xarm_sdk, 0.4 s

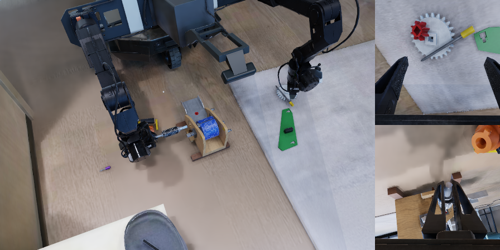R 227 -236 80, -21 49 -85, -97 2 25, 10. L 253 394 122, -8 32 -95, 82 -51 -24, 92. Camera 806 -337 1129, -47 20 -86, 39 92 0
right.set_servo_cartesian([227.0, -236.1, 79.8, 163.5, 28.0, -99.3])
right.set_gripper_position(87)
left.set_servo_cartesian([252.8, 394.3, 122.1, -165.7, -12.7, 54.9])
left.set_gripper_position(837)

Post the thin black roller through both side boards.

right.set_servo_cartesian([225.6, -198.7, 78.8, 163.1, 28.8, -99.4])
right.set_gripper_position(0)
left.set_servo_cartesian([252.9, 394.3, 122.1, -165.8, -12.7, 54.9])
left.set_gripper_position(850)
